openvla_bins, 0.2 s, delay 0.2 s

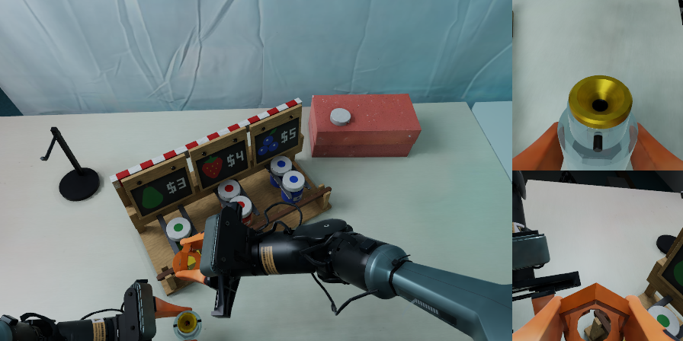R -103 133 572, -90 15 41, 8 -86 51, 43. L -114 258 627, 83 11 55, 23 83 -51, 46. Camera 746, 0 -60 -80

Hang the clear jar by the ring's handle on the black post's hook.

129 138 120 128 120 117 0 128 128 128 128 128 128 2
